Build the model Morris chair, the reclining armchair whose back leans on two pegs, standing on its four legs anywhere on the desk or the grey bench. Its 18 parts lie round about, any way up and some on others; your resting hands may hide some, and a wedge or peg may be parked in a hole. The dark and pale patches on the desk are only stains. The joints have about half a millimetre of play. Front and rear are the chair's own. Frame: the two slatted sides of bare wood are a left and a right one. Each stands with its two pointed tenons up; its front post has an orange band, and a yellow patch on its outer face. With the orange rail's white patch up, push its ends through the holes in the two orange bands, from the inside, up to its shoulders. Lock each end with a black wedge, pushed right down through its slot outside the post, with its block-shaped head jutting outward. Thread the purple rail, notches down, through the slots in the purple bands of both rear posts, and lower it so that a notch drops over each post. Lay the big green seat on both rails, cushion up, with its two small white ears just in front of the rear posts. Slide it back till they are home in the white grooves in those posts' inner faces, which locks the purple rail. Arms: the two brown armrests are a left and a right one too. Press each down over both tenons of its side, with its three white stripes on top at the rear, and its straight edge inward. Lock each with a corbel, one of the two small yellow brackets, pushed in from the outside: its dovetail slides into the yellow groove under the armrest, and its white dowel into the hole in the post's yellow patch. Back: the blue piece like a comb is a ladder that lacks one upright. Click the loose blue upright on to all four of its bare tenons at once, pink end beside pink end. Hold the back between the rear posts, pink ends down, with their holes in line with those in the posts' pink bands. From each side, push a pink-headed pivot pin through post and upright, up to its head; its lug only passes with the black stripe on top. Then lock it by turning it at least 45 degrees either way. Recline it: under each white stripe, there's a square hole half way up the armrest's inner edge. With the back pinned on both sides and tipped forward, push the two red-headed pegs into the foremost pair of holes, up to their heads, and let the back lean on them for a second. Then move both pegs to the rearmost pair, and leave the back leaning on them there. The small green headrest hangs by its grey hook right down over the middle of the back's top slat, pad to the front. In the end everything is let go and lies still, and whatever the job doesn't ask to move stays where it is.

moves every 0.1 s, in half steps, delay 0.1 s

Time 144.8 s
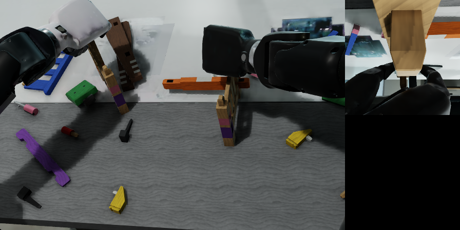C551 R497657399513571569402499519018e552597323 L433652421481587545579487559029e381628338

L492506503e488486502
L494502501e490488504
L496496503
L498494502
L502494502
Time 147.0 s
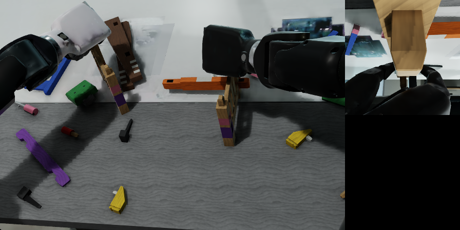C551 R497657399513571569402499519018e552597323 L431658424480586547580487558018e380626339

L498502500500500502486
hold
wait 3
R502498500501500504490 L503478495500504500490
R506496499503500506490 L509452492500508500490
R508500499501502508490 L526434485502516498490
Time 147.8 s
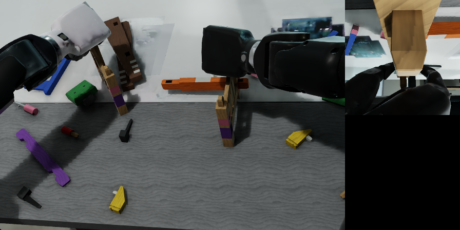C551 R497657399511571569402498518018e552597323 L431657423479586546581489557018e379625339

R508502497501502508490 L538424483503524495490
R506502497501500506490 L532442486502520498490e482450515
R504502497 L533454482502524500490e480444516
L542454474502532502490
L550470471502534500490
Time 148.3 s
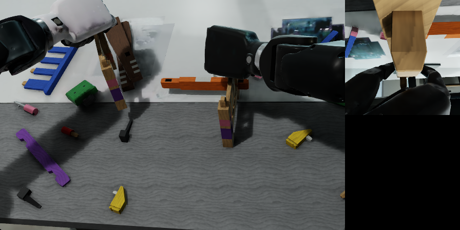C551 R498657398509571570402494518018e554598322 L439645418489586549591489540018e376616342

L554490472502534498490
L548520472500532498490e502472510
L540540473500530500490e504474510
L533540478500524502490
L528534485500518502490
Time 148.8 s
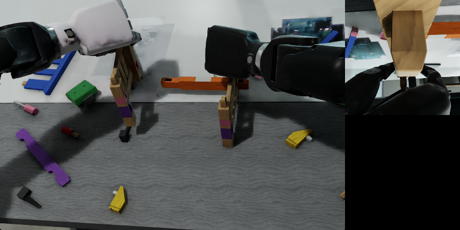C551 R498657398508571570402494518018e554598322 L451649410504586551598488513018e376611344

L521518490500512500490
L520518488498510498490e510478510
L519522491500508498490e510476510
L515516495500508502490
L513510496500506500490
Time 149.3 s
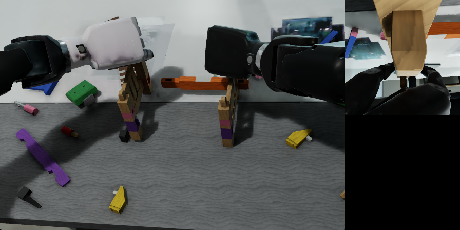C551 R498657398508571570402494518018e554598322 L455656407508586550599489503019e378609345

L513502496
L513502496e510484509
L515506495500504498490e512480508
L518502497
L518502497
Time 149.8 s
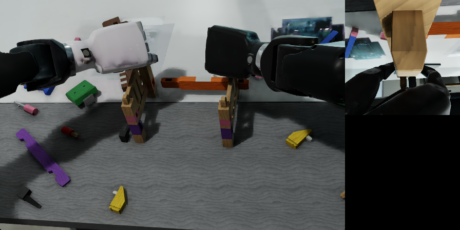C551 R498657398508571570402494518018e554598322 L458658407510586550599489500019e380607346

L517504495
L511504496
L508504497e505492503
L504502497e505492503
L503504495
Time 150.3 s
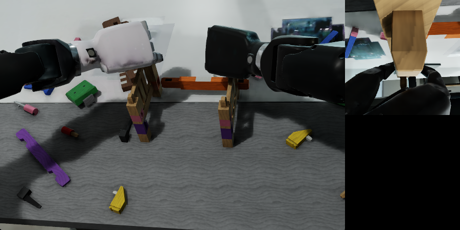C551 R498657398508571570402494518018e554598322 L460658407510586550599488500019e382607347

L504502497
hold
hold
hold
L501500496500502498490
L499498496499502496490
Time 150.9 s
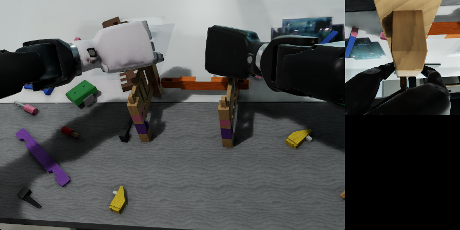C551 R498657398508571570402494518018e554598322 L460658407511586550599488500019e382606347

L497498496
L499498496499500496490
hold
Le498492500
Le498492502
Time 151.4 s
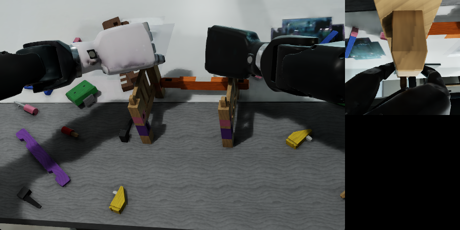C551 R498657398508571570402494518018e554598322 L461658406513586550599486499019e382607347

L496500501
hold
hold
L496500503
L494502503
L494502503498500502490
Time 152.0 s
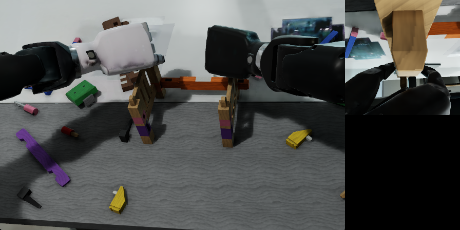C551 R498657398508571570402494518018e554598322 L461658405514586550599485499019e382606347

L495502505501498504490
L497500505
hold
hold
hold
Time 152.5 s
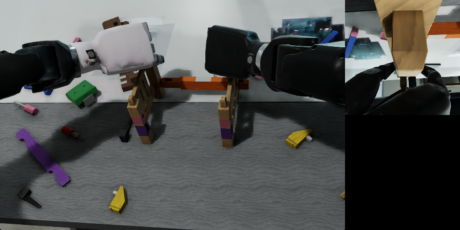C551 R498657398508571570402494518018e554598322 L461658406513586549599486499019e382606347

hold
hold
L502500502500500500490
L506496501500502498490
L506496501
L507494503502500498490
L508494501
L508494499
L508494499
L508494499
L506494499
L504496499
L504496499
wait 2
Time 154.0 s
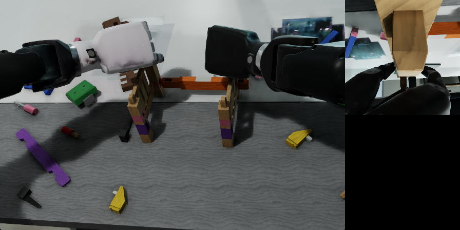C551 R498657398508571570402494518018e554598322 L460658406512586550599486499019e382606347

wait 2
L502500498
L503500495498502500490
L503498495
L502498498
L506498497
L508498499
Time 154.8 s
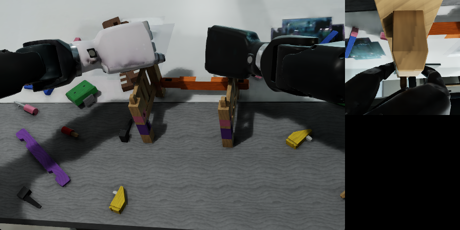C551 R498657398508571570402494518018e554598322 L461657406513586550599486498019e382605348

L510500498500502500490
L510502498500506500490
L510502498500502502490e514484508
L512500498501496504490e514482508
L511496496
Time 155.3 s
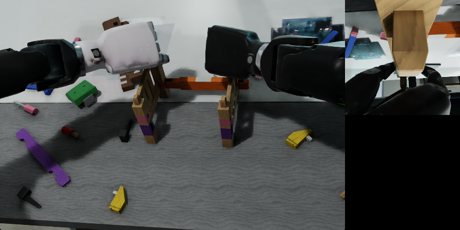C551 R498657398508571570402494518018e554598322 L463657405513586549599487498019e384604348

L513498494500498498490
L508502497497496494490
L506506497497500494490
L506506499499506496490
L510504498500506502490
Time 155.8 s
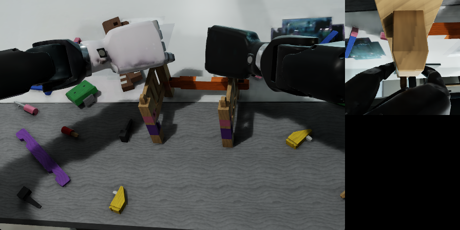C551 R498657398508571570402494518018e554598322 L466657405514586550599485498019e386604349

L515502495501502506490
L513502494501502506490
L513500494500498502490
L511500496500494500490
L511500496497496494490
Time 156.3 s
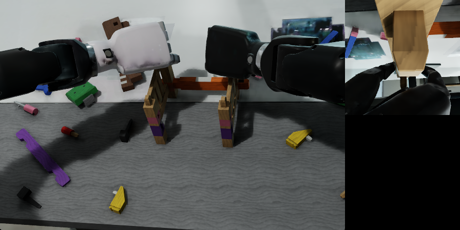C551 R498657398508571570402494518018e554598322 L468657404512586550599487498019e388604349

L510502496497500492490
L508500499499504496490
L510502496500506500490
L515500495
L517500495500500502490
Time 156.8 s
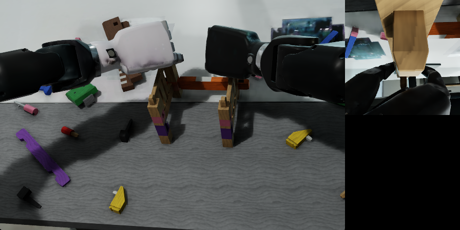C551 R498657398508571570402494518018e554598322 L470657404514586549599485498019e389605349

L513498496
L511498496
L510500496500500500490
L510500496
L508498497
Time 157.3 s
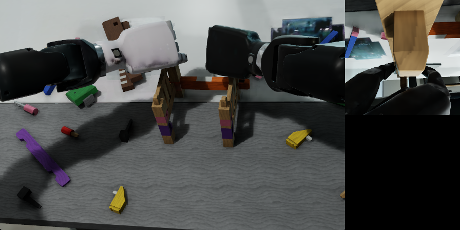C551 R498657398509571570402494519018e554598322 L471657404512586550599487499019e390605350

L508498497
L508500497
L507500495
L505500495
L504498497
L504498497
hold
R494500501499500496490 L502500500
R488500500499498492490
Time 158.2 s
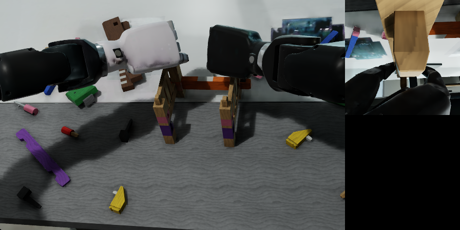C551 R499657398509571570402494519018e554598322 L472657404512586550599487499019e390605350

R488500500499498494526 L500498500500500500526
R489500498500498498526 L500498500500500500526
R491500497500498498516 L500500500500500500516
R498500500500500498505 L492504503500498502505
L491504506
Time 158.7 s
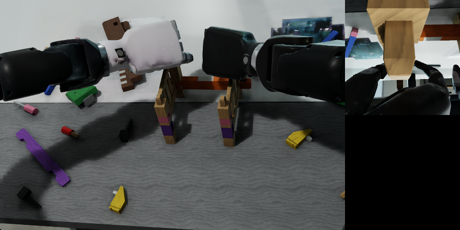C551 R497657398510571569402496518033e553598323 L473657403513586550599486498034e391604350

L490504504
L494502503
R502480486500502502500 L493484493
R503460471501504504500 L491466483
R513460469500506512500 L486452480504502499493
R527468477499512520500 L482442479510502498493
R531482482500514522500 L469444473516504499500
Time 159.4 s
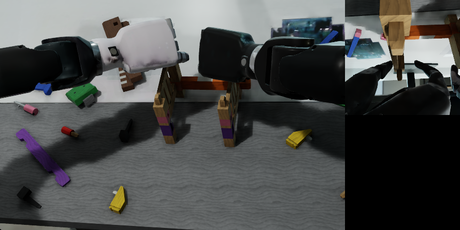C551 R496652393508572569402492520034e557595320 L471651399513585550599487497034e386601350

R532494484497514521500 L458444469521506503500
R524500488498510514500 L464462478515504504500
R525496490499510516500 L459476473521506503500
R524494488497512521500 L447486462527508503500
R525496492499510516500e526528471 L455498465517506503500
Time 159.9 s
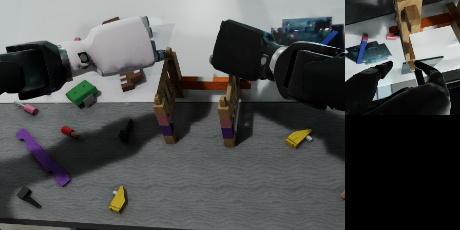C551 R501649390503574568407477529034e564597315 L464640393516574565599488488033e375596346

R527498489499510516500e525532467 L454530469513504504500
R528500485497512521500 L456546467519506503500
R530504485497514519500 L459560460515508504500e455560465
R530498487497514521500 L460570468511504502500e461572462
R528494485498514523500 L463576474508502501500
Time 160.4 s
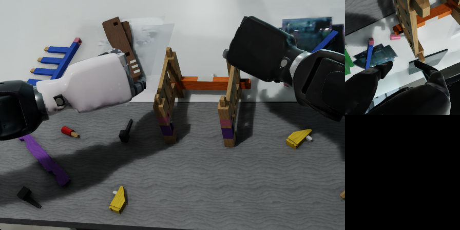C551 R505647388497574567415463537034e569603308 L455645385519562576598494480033e365602340

R532496486499514520500e523536459 L465580474506502501500
R532498486498514523500e521540456 L469580475509502503500
R533502482496514525500 L473582474509502503500e482580454
R531506480495514521500 L480578475505504503500e484580452
R535498482498516525500 L480578475502502500500
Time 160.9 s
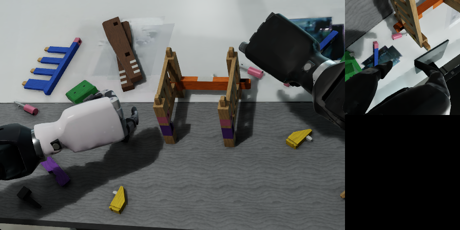C551 R511644385490574567427448546034e573609300 L449661381522553582597498476033e360616332

R539492481497518529500 L478574479506500499500
R545494480497520531500e517546444 L481566481506500501500
R545494478497520531500e512552441 L482560481504502501500e497558456
R542504474496520533500 L490536488e495550458
R542506473494520534500 L491522493
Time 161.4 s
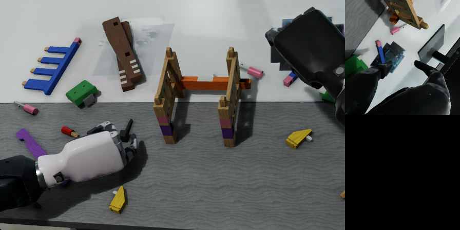C551 R519639382480570569451432554034e577616290 L445674377524547585596500473033e359628324

R542502474493520532500 L497508494
R543494478497520531500e501542447 L502504498
R541494479497520531500e497548446 L500504498e498524476
R540502475496520533500 Le497528472
R534506474496518533500 L497504496
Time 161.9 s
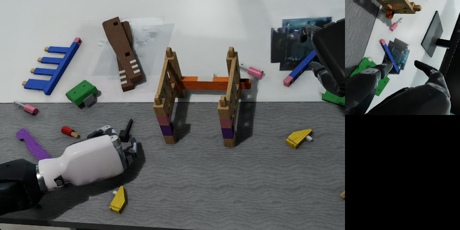C551 R528636378473565571480424562034e578624280 L444675377523547585597500474033e359633320

R534502476496520533500 L499504496
R524500486497512519500e486538466
R520500486499510516500e482540469 Le501520482
R520500484497512521500 Le501522480
R520504484497512521500
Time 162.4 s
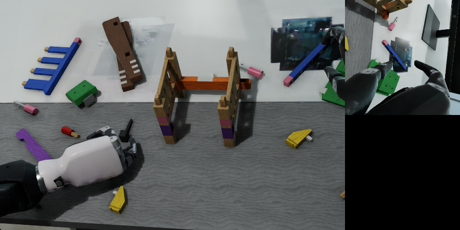C551 R535634374468560574504423564034e576632272 L444676377523548585597500474032e359635318

R518502487497510517500e481532475
R516500489498508514500e478536477
R514500489498508514500
R511504492498506511500 Le502514486
R511502492498506511500 Le502516486
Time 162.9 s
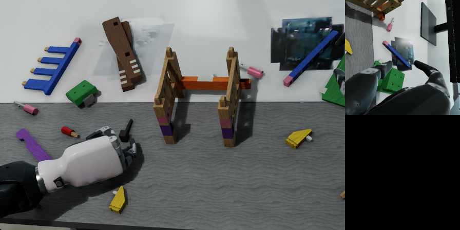C551 R538633372465556575518426564034e572638267 L444676377523548585597500474032e359637316

R513502492498508513500e473536484
R509502494499506508500e473532486
R503506495499504506500
R499504496
hold
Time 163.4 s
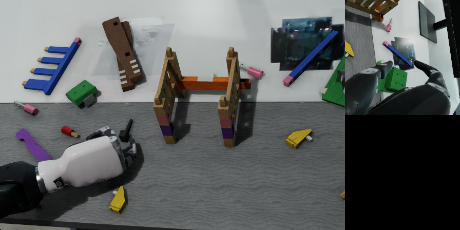C551 R540633371464555576526428564034e569642266 L444676377523548585597499474032e359638315

R504502499
R506502499
R504502499
R504502499
hold
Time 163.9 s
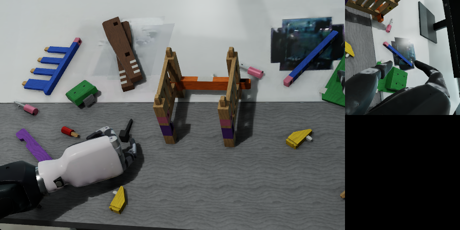C551 R540633371464555576526428564034e569642265 L444676377523548585597499474032e359638315

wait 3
L501502508
L505504515
L503504518
L503502518
L503502518
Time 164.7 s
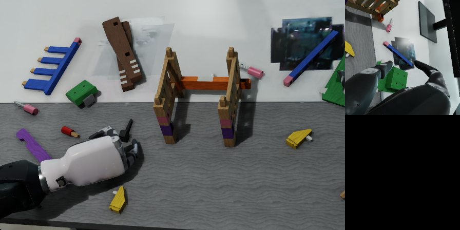C551 R540633371464555576526428564034e569642265 L444678378523549584596500474032e360639315

L503502516e512512498
L503500516e511514496
L503502516
L501506508500498498470
L500504502500500498470
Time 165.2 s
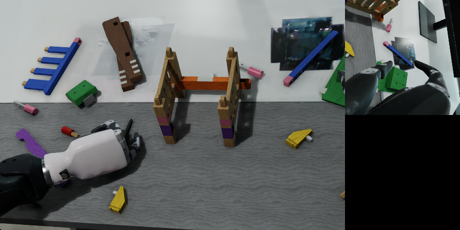C551 R540633371464555576526428564034e569642265 L445678382523548585597499474022e363641316

L500500500500500500494
L498502502500500500494
L498500502500500500494
hold
hold
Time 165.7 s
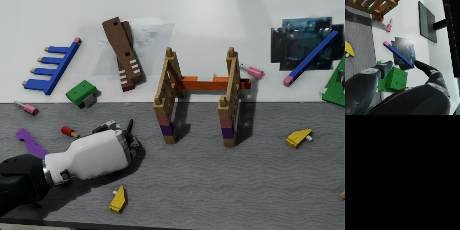C551 R540633371464555576526428564034e569642265 L446678381524548585596499473011e363641316

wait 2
L499476504495494497494
L501452508491490493494
L510444510486486488494
L517446515481484485494
L521450515479482481494
L519452517477480482494
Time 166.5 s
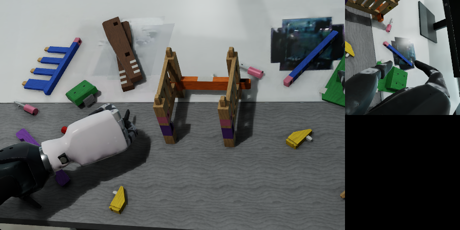C551 R540633371464555576526428564034e569642265 L446670384518558580598488487011e362640317

L521454517477480482494
L523452516479480481494
L523454516479480481494
L523456514477482482494e523492527
L521456517477480482494e523490529
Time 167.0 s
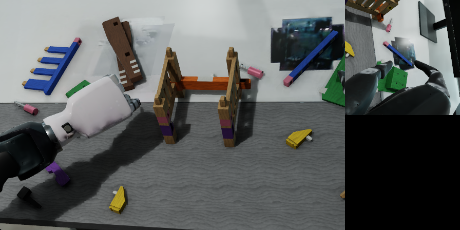C551 R540633371464555576526428564034e569642265 L450662387513573567596473511011e367641320

L520454521479480483494
L523458518479480481494
L523462518479480481494
L523468516479478481494
L521472519477478482494
